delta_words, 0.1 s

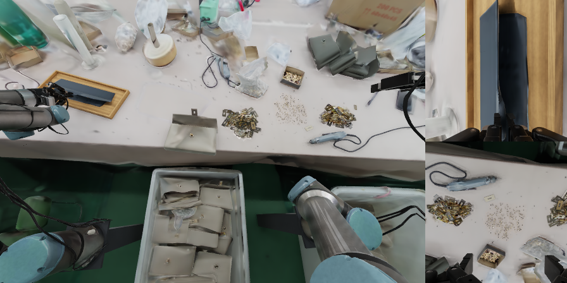R 524 336 337, -2 88 48, -100 1 -6, 88. L -742 699 590, 21 68 71, -20 74 -65, 9. Camera 762, 4 91 42, 100 -4 0

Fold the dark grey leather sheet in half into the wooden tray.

L left 1 down 6 near 3 tipaway 1 close 9
